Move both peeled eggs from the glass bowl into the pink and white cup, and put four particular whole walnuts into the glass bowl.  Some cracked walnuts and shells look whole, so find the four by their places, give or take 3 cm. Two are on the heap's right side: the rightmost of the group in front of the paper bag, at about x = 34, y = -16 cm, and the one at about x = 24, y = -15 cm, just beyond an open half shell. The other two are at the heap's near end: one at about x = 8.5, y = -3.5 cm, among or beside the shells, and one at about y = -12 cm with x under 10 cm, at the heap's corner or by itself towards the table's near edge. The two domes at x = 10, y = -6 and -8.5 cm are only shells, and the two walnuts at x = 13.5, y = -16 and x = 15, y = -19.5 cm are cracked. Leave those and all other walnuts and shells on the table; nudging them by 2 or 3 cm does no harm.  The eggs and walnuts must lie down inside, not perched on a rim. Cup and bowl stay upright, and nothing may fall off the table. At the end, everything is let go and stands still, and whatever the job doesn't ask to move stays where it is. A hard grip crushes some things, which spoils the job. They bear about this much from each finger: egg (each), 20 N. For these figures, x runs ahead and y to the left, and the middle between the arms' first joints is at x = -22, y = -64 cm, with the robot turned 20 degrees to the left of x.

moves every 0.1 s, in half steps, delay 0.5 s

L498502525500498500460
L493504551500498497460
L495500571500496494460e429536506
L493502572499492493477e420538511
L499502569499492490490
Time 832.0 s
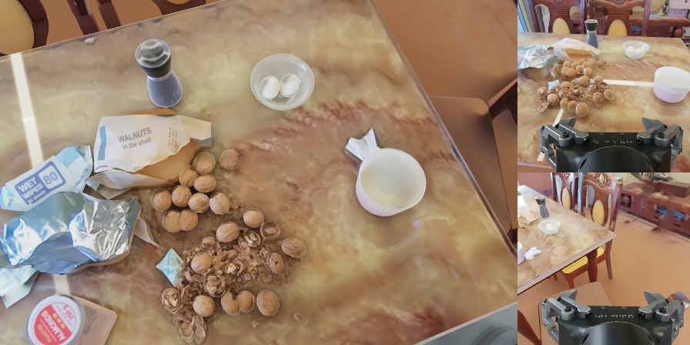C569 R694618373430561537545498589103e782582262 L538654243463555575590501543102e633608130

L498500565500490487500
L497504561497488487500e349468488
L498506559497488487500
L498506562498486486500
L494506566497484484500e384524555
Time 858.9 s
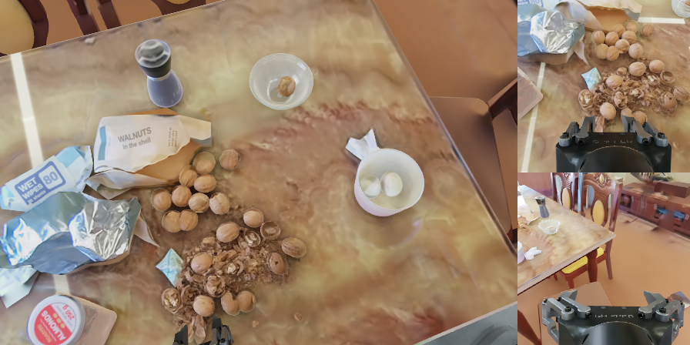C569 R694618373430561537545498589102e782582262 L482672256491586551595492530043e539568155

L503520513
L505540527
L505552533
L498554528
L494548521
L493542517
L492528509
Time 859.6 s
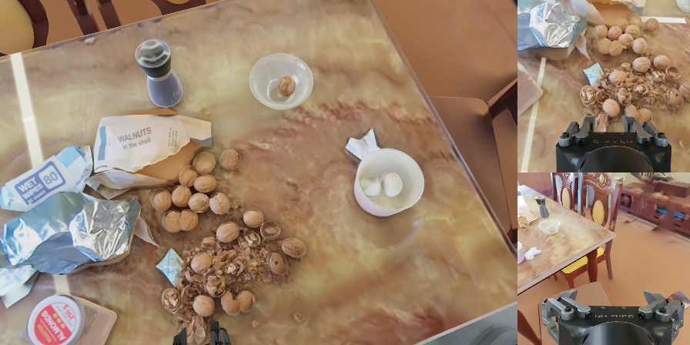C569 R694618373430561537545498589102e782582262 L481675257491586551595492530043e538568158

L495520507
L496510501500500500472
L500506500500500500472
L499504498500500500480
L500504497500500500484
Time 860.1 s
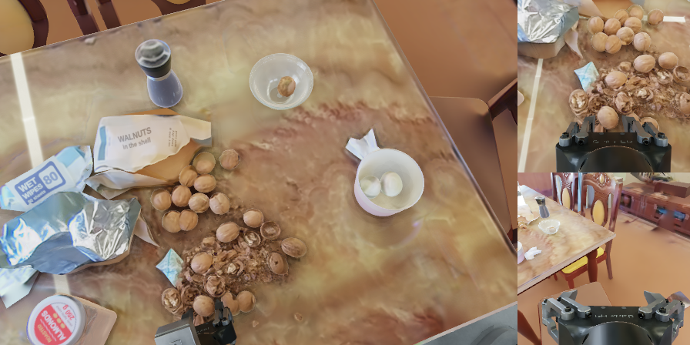C569 R694618373430561537545498589102e782582262 L482686265492586551595492530043e533571166

L500504497500500500484
L500504497500500500484
L502502496
L502502496
L502502496
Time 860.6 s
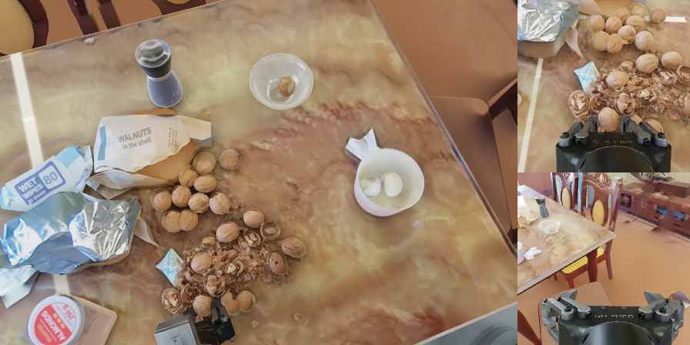C569 R694618373430561537545498589102e782582262 L481688265491586551595492530032e532572168

L500502497
L500502497
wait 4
L500476497
L502452499
L505410527501500502490
L511382556503502503490
L522394584501508507490
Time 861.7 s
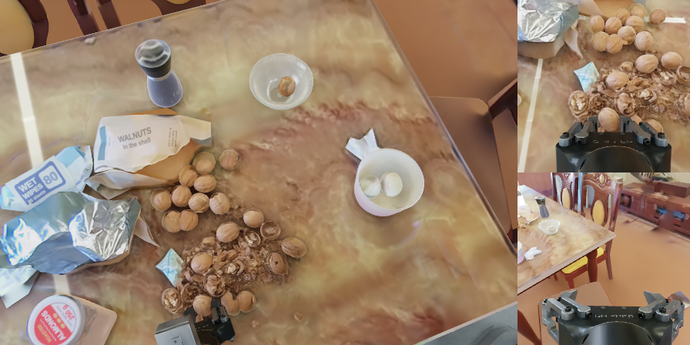C569 R694618373430561537545498589102e782582262 L481688266491585551595492530032e532572168

L527422590498510510490
L541448615495516510490
L547458631494518511490
L551472638489520515490
L548480638489520518490
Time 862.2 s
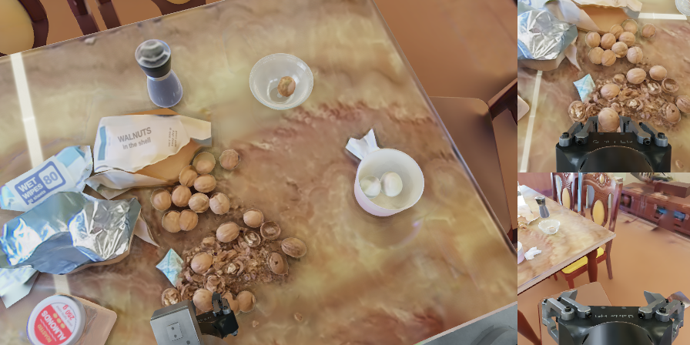C569 R694618373430561537545498589102e782582262 L483673268491587548595493530032e533568166

L549486640489520515490
L547486640489518515490
L542484641490516516490
L543484642490518516490
L541488639489518515490e558454677
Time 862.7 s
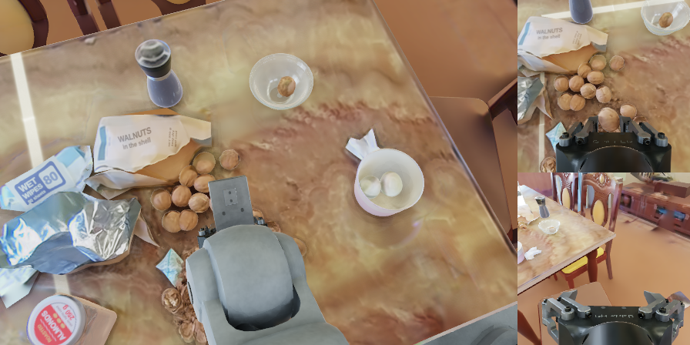C569 R694618373430561537545498589102e782582262 L494665296489590542598504517032e527560187

L539490643489516515490e578462679
L527494632492512515490
L521502622496508511490
L508518586500504506490
L501520565
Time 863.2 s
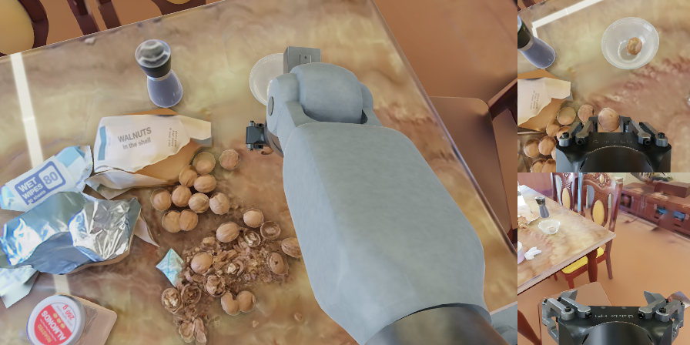C569 R694618373430561537545498589102e782582262 L508665329484593534599517500032e530550226

L492510533e527514535
L500496518e519496518
L496486511
L499486511
L502490511
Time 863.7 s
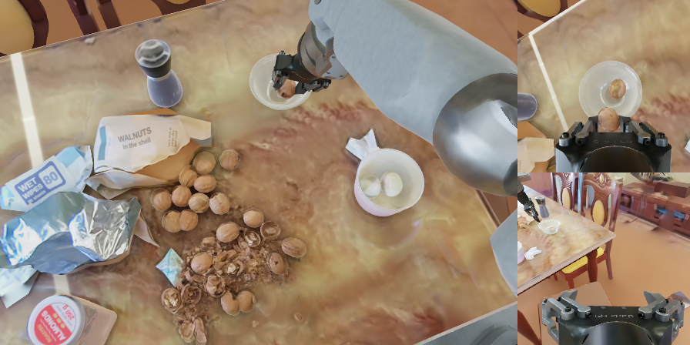C569 R694618373430561537545498589102e782582262 L516669357480593529596524489032e546550259

L504490510
L505492509
L505494506
L503498503
hold
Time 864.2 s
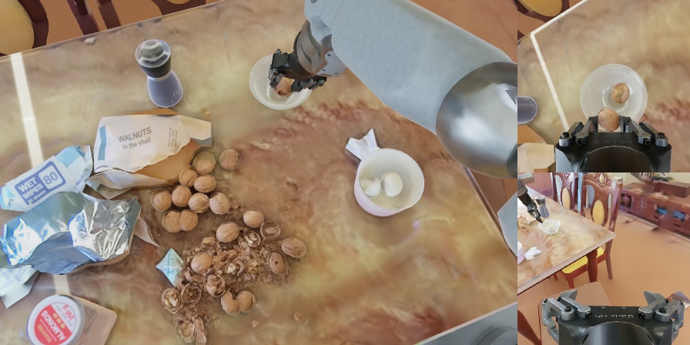C569 R694618373430561537545498589102e782582262 L515670358479593529596525490032e549552262

hold
hold
L497528508
L490556516
L488576513
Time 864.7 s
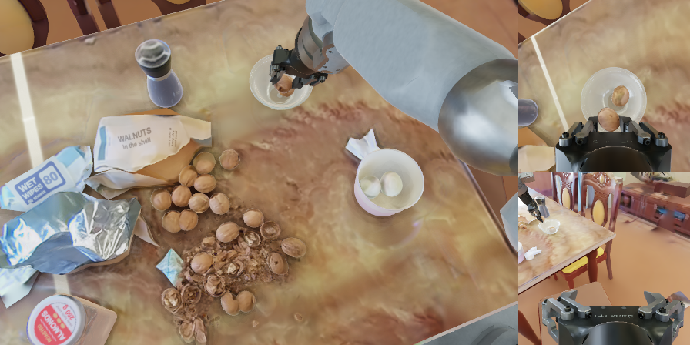C569 R694618373430561537545498589102e782582262 L515669359479593530596525490032e549552263

L481570511
L479550510
L484536506
L489516502498498501514
L494506500498498501512
L497500500500500500510
L497502497
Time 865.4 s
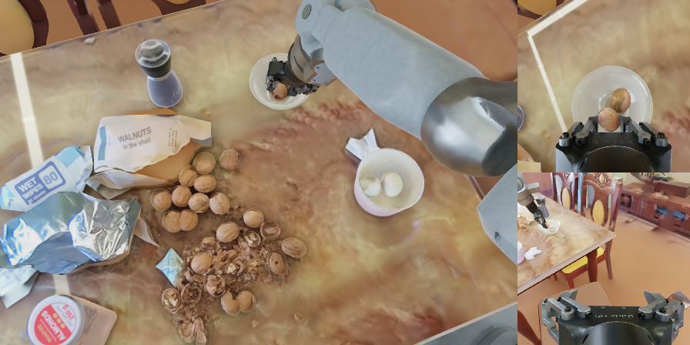C569 R694618373430561537545498589102e782582262 L514682363480593530596524489032e552563267

L497502497
L496504495
L496502495
L497502497
hold
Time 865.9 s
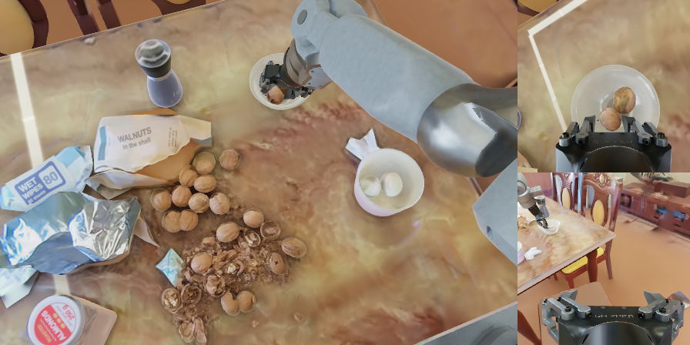C569 R694618373430561537545498589102e782582262 L513685364480593530596525490043e554568269

hold
hold
L500478500
L500454500
L490416488500502500500
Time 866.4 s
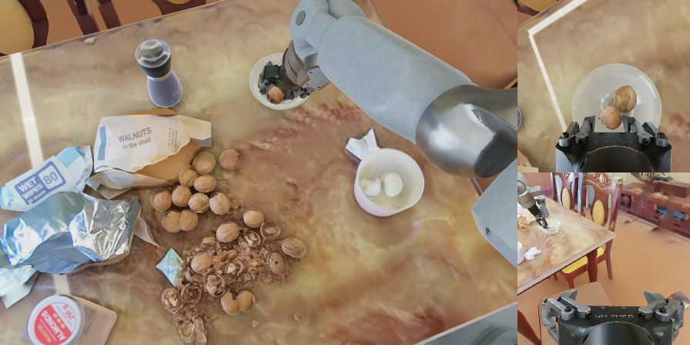C569 R694618373430561537545498589102e782582262 L512685363479593530596525490043e553567269

L485396473500506500500
L462412435499520496500
L452442401498532491500
L434480375496532493500
L438498379496532493500
L448518391496530493500
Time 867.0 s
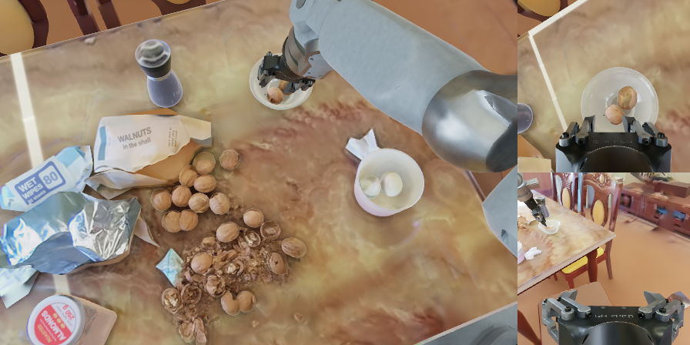C569 R694618373430561537545498589102e782582262 L511674362480593530596524489043e551559265

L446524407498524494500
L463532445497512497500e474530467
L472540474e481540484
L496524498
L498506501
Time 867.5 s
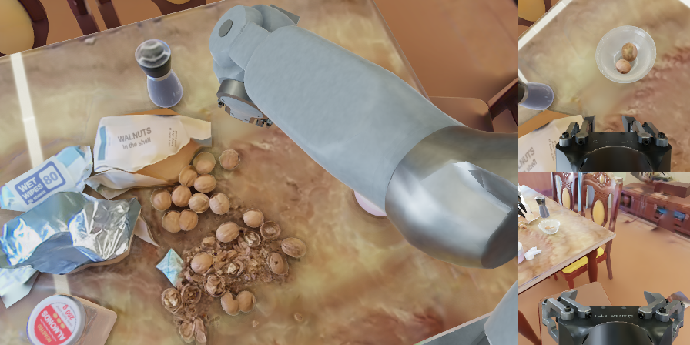C569 R694618373430561537545498589102e782582262 L497665337494595532591519462043e540545248

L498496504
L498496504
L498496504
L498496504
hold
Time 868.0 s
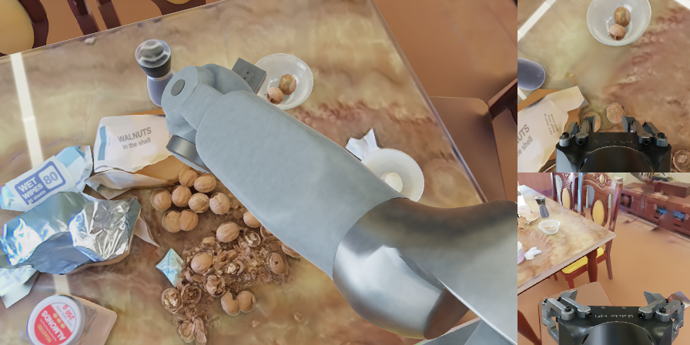C569 R694618373430561537545498589102e782582262 L490672326498595530588516455043e535550242

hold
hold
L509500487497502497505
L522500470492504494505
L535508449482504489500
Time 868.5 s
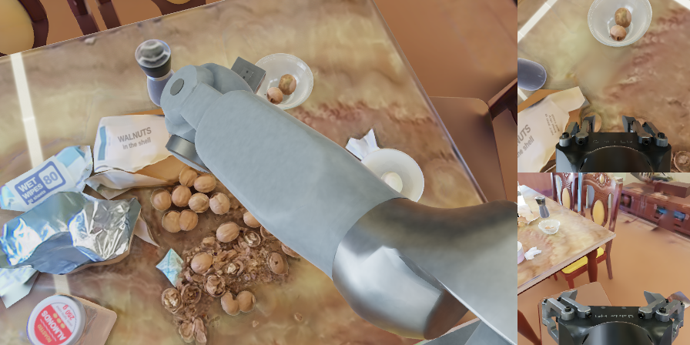C569 R694618373430561537545498589102e782582262 L490672326498595531588516455043e535550242

L543514439477506486500
L536516450482506489500
L524514463488502492500
L514510477492500497500
L505506490e495504491
L506504498e495506491
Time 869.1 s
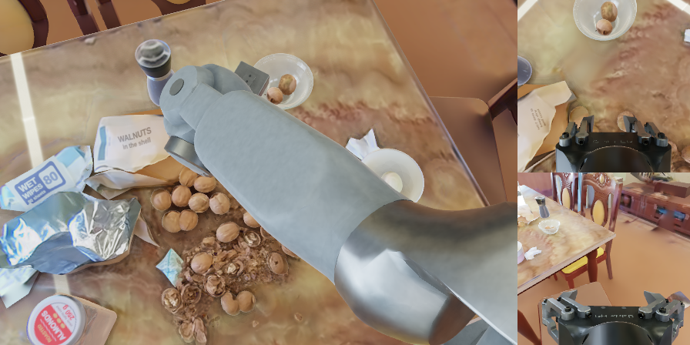C569 R694618373430561537545498589102e782582262 L497673317506598521587505451047e535549241

L506502498
L505504496
L502504496
L503504497
hold
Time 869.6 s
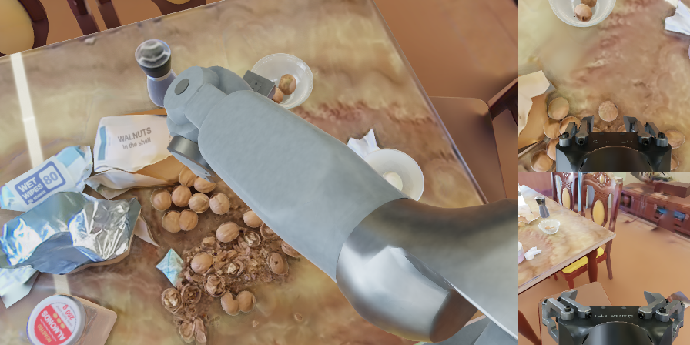C569 R694618373430561537545498589102e782582262 L499674313508598516587500450047e535549242

hold
hold
L498526501
L495554504
L500564506
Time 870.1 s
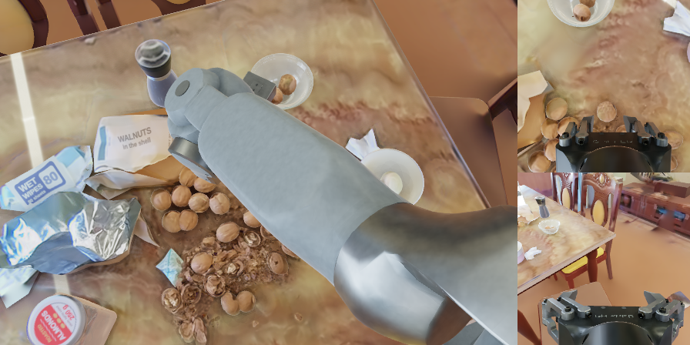C569 R694618373430561537545498589102e782582262 L500674313509598515587500450047e535550241

L502554511
L500536513
L501526510
L498510507503500500468e497516497
L500502506503500500468e496508493
L498498501500500500476
L500500500500500500480
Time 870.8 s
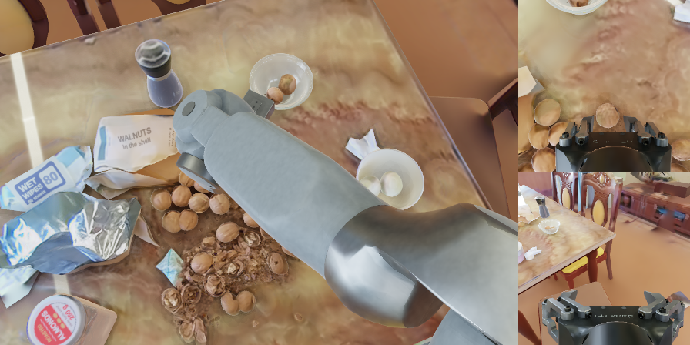C569 R694618373430561537545498589102e782582262 L500687314510598515587499450047e535559244

L500500503500500500480
L500500503500500500480
hold
hold
hold
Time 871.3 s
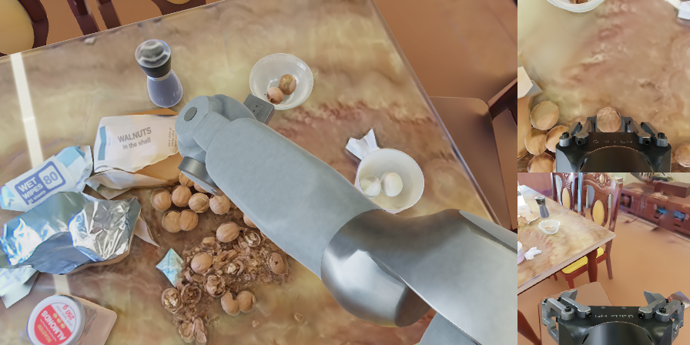C569 R694618373430561537545498589102e782582262 L500689314509598515587500450036e535561244

hold
L500474500
L500448500
L502410517504492502490
L509392532507484502490
L525406563515468503490
L532432583521452503490e490470464
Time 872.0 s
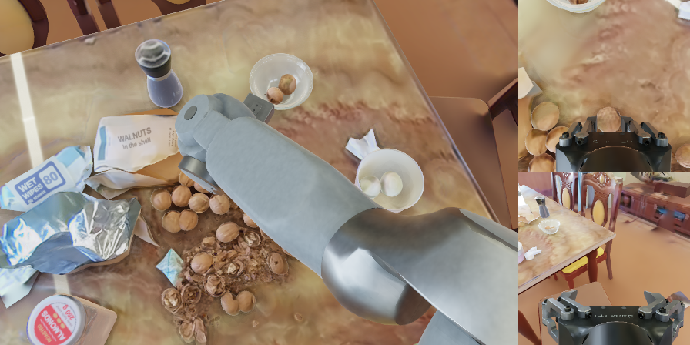C569 R694618373430561537545498589102e782582262 L500688315510598515587499450036e535560244

L544466581520452501490e490494477
L544480581518456500490
L537492576517460501490
L533500572517462501490
L533506572517462501490e512512532
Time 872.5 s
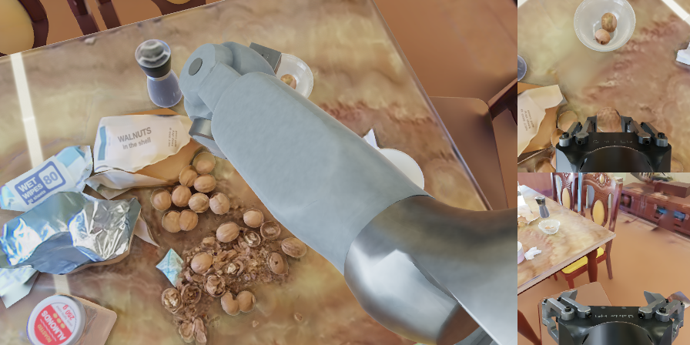C569 R694618373430561537545498589102e782582262 L503666327502596526596506473036e534548239

L533506575515462503490e522506547
L530510580514464504490
L525516587515462503490
L516524573510476502490
L504526557504490502490
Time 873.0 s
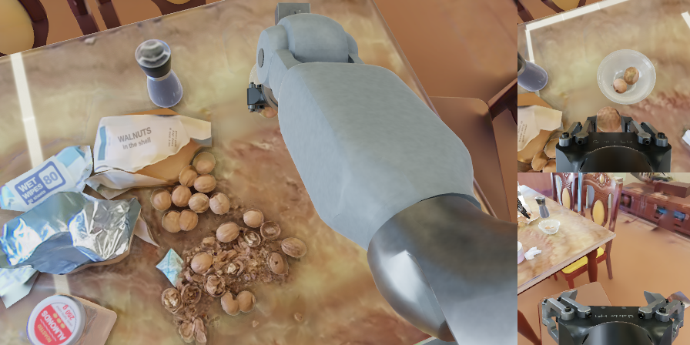C569 R694618373430561537545498589102e782582262 L510663345489591540599508510036e534551239

L487514527
L489502509
L493496501
L497498500
L497498500
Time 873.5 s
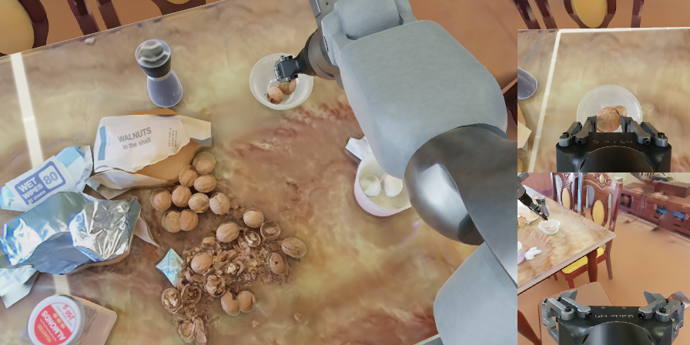C569 R694618373430561537545498589102e782582262 L517668365476586544593507537036e539557252

L497498500
L497498500
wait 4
L491522511
L484544522
L484560524
L481556524
L482540519
L486530512
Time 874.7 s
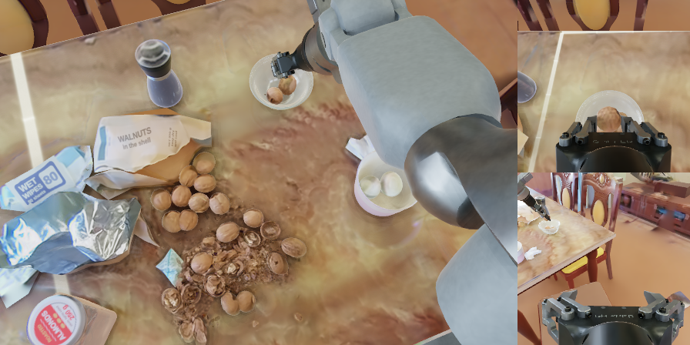C569 R694618373430561537545498589102e782582262 L515669368475586545592507538036e542561256

L492514507500500500514
L498506501500500500512
L501502502500500500510
L503504500
L503502500
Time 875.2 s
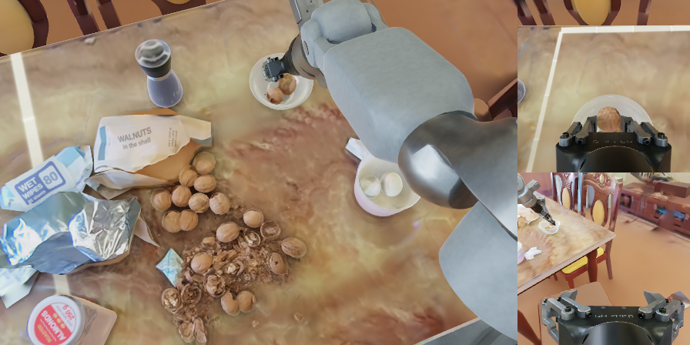C569 R694618373430561537545498589102e782582262 L512680374475586545592507538036e547571262

L506504500
L506504500
L506504500
hold
hold
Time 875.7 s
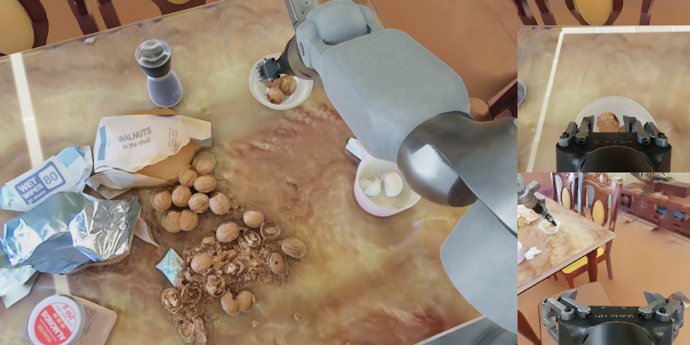C569 R694618373430561537545498589102e782582262 L511681374474586545592507539046e548572263

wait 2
L500476497
L499454496
L491424468499500498500
L490412440497498497500
L489430401493496495500
L500456381489496491500
L501484364487494488500
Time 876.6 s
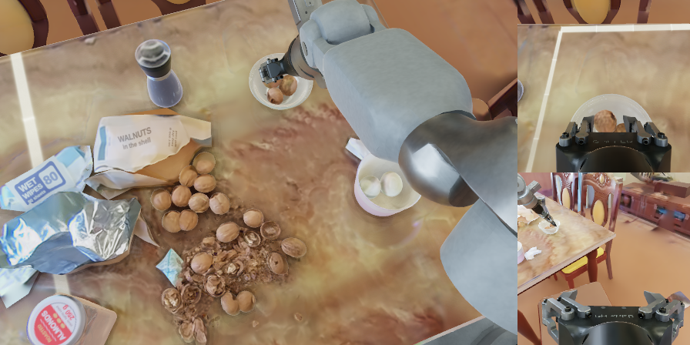C569 R694618373430561537545498589102e782582262 L512679374475586544592507538046e547570261

L494494362488494489500
L494502362488494489500
L494502362488492489500
L493504363488492489500e484466411
L493508363488494489500e489468414
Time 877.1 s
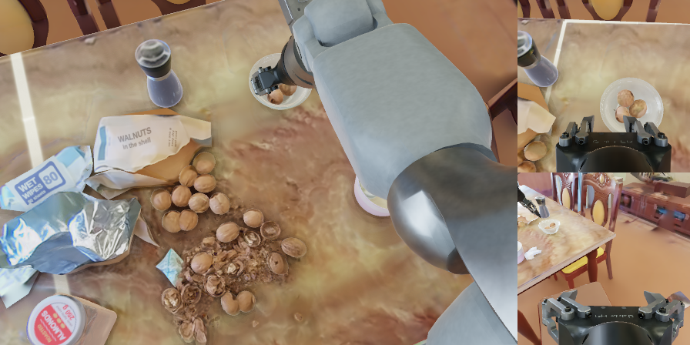C569 R694618373430561537545498589102e782582262 L509664353477589539591505542046e536554244

L491516376491494492500
L488522391493496492500
L492530430496498495500
L490534461e503490497
L500522487e505486515
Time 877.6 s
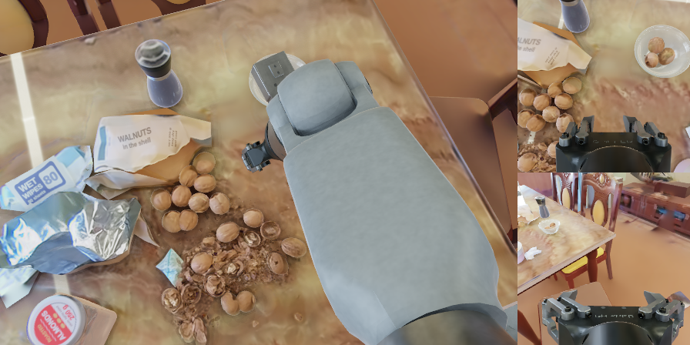C569 R694618373430561537545498589102e782582262 L506665314485595526588501548046e528547220

L496506493
L497496503
L497496503
L497496503
L498496501
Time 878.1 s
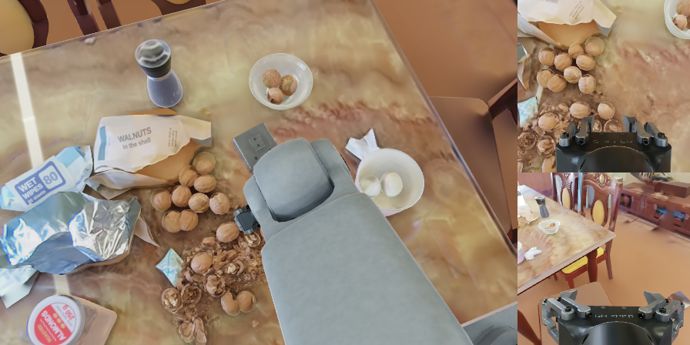C569 R694618373430561537545498589102e782582262 L504672298487597523587500550046e527545209

hold
hold
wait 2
L497522505
L495546510
L495560510
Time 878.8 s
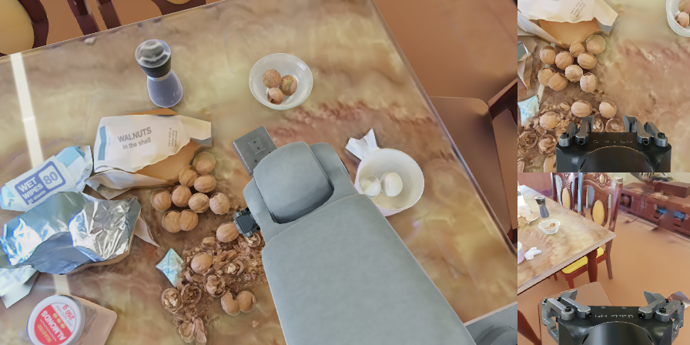C569 R694618373430561537545498589102e782582262 L504672298487596523587500550046e528545211

L491560511e503516553
L491550511e506510553
L490542506
L491530502
L495524504
L498512504500500500468e508494525
L500506503500500500468e509486526
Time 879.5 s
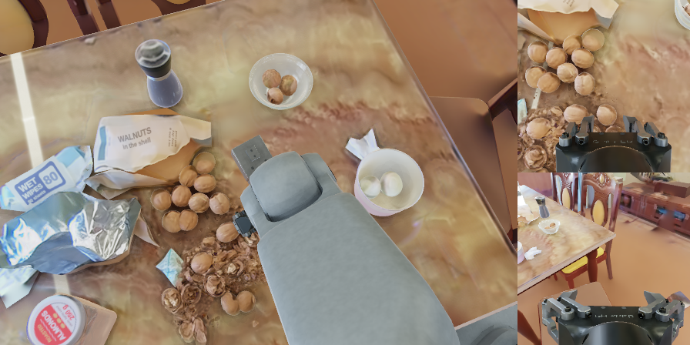C569 R694618373430561537545498589102e782582262 L503684301487596524587499550046e528549219

L497498500498500501477
L496498498500500500483
L498500501500500500483
L497500500500500500483
hold
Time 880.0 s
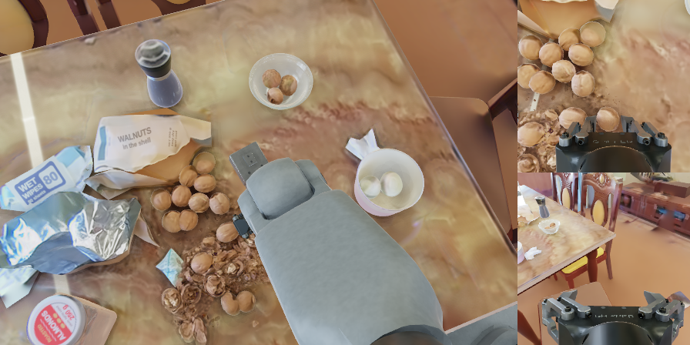C569 R694618373430561537545498589102e782582262 L502689302487596523586499550036e528550224

hold
hold
L500476500
L500450500
L504412523
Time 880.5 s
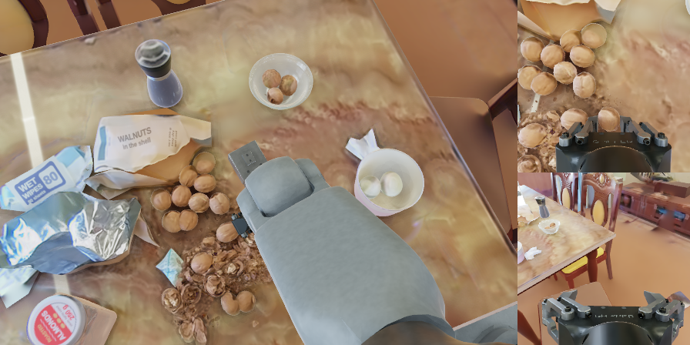C569 R694618373430561537545498589102e782582262 L501688302487596523586500550033e529549225

L514394538503498500490
L527402583509496498490
L537424613512494495490e526468552
L540456632512494495490e527494577
L532472638513492497490
L537492637512492495490
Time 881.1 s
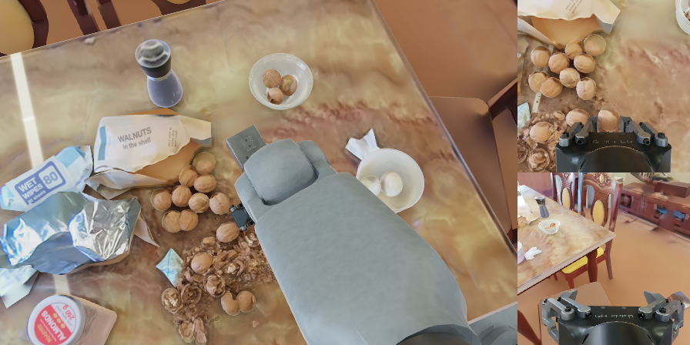C569 R694618373430561537545498589102e782582262 L502677304487597523586500551033e530543224

L537498640512492495490
L532508629512492495490e515568566
L527516614510494496490e513580555
L520526581506494498490
L517528559
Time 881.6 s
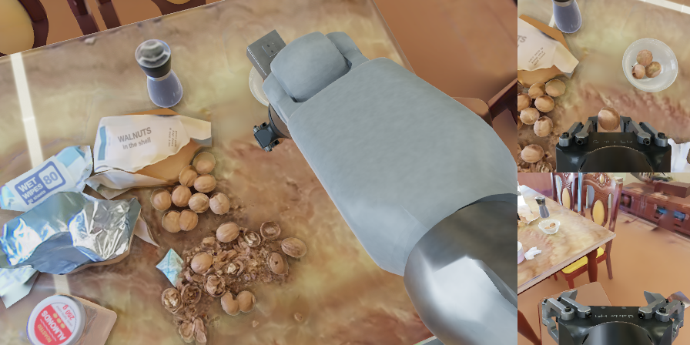C569 R694618373430561537545498589102e782582262 L512663333490595531583490556033e536540237

L502518527
L497506508e496520498
L497496503e492512491
hold
hold
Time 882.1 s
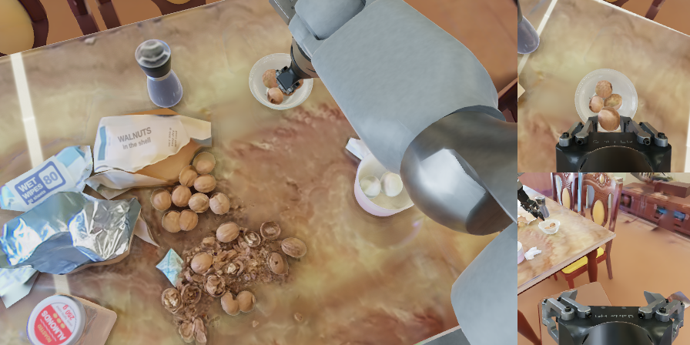C569 R694618373430561537545498589102e782582262 L521668361492592537579483559033e541554253

hold
hold
hold
L503522503
L504544505
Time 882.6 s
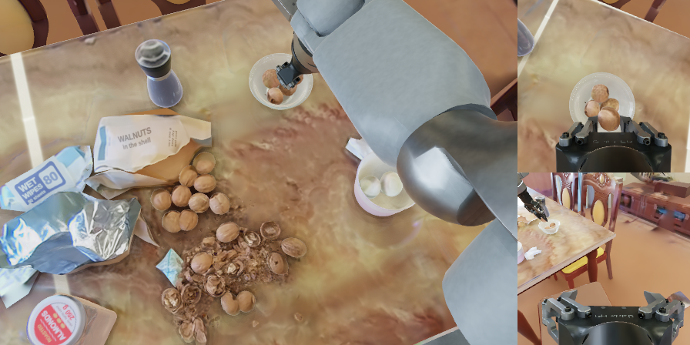C569 R694618373430561537545498589102e782582262 L520668362491592538579483559033e542558255

L508556506
L505550509e502554506
L501536507e500548500
L501528504
L495510504500500500514
L498502504500500500512
L501498504500500500510
hold
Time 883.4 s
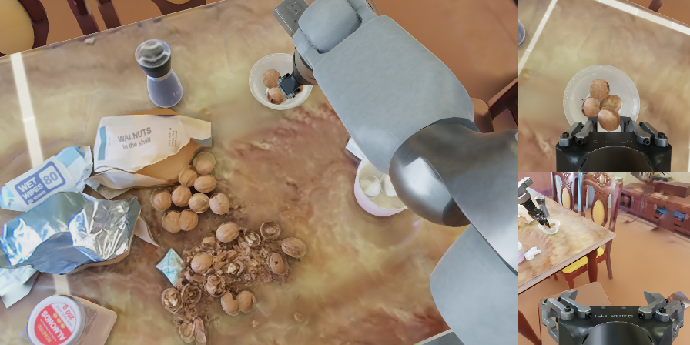C569 R694618373430561537545498589102e782582262 L522679364491592537580484558033e543566257

hold
hold
hold
hold
hold
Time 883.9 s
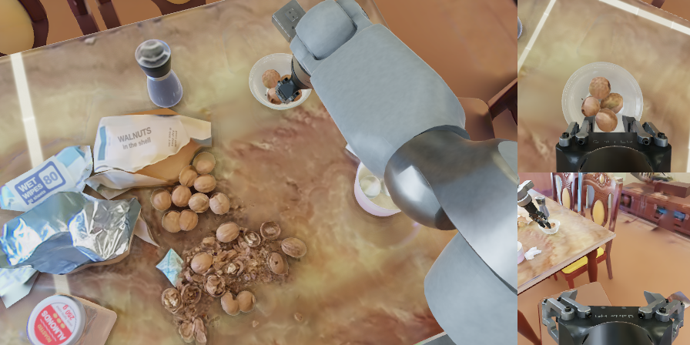C569 R694618373430561537545498589102e782582262 L521681364492592537579484559043e543568257

L502478499
L502456499
L499418498503500500538
L500398494503500500538
L519390467500502500528e461446433
L540396442500502500510e454448413
L553422430
L560442429
L550466438
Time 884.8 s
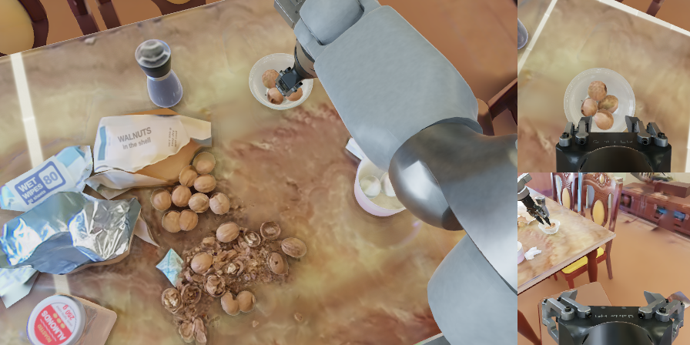C569 R694618373430561537545498589102e782582262 L522671363491592537579484559062e540563253

L535474451e481496448
L520488475e488508471
L510494494
hold
hold
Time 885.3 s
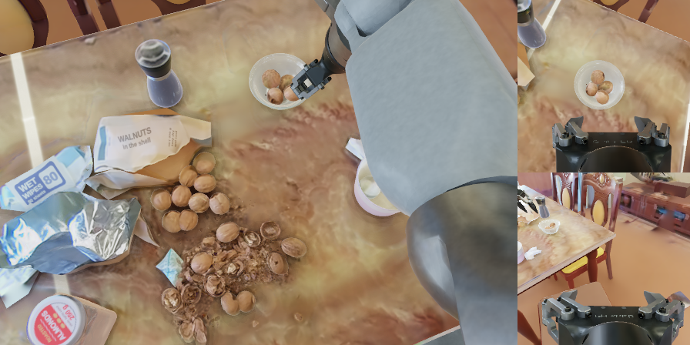C569 R694618373430561537545498589102e782582262 L529650349491592538579483559080e532551236

hold
hold
hold
hold
hold
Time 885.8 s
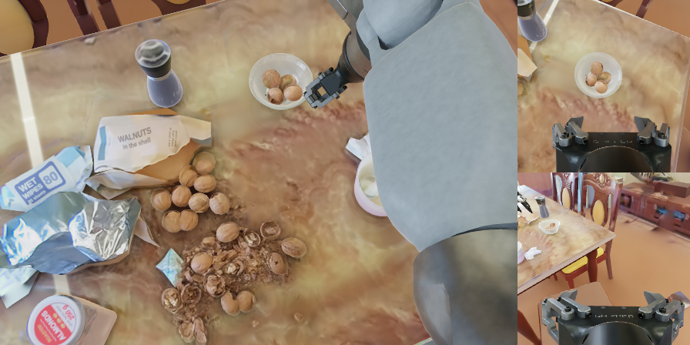C569 R694618373430561537545498589102e782582262 L533648345492592537579483559080e530550230

hold
hold
hold
hold
hold
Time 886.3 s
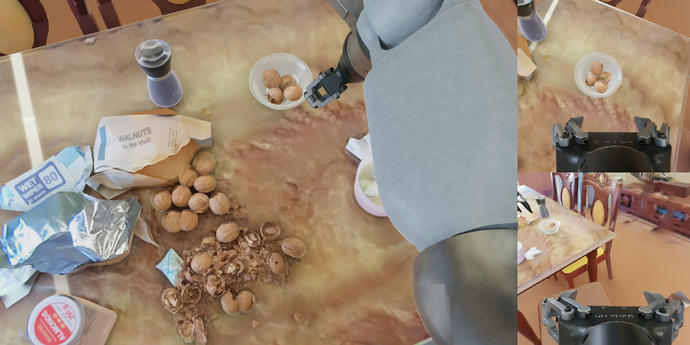C569 R694618373430561537545498589102e782582262 L533648345492592537579483559080e530550230

hold
hold
hold
hold
hold
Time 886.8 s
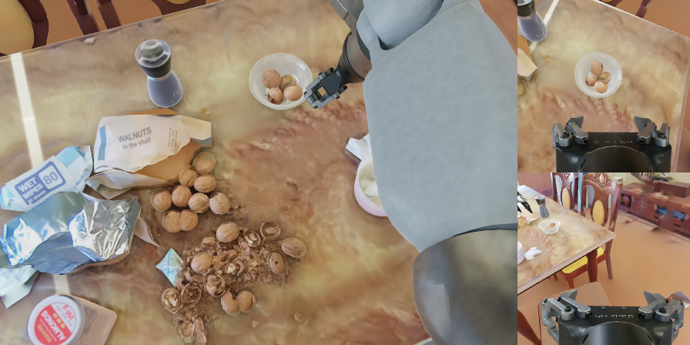C569 R694618373430561537545498589102e782582262 L533648345492592537579483559080e530550230

done
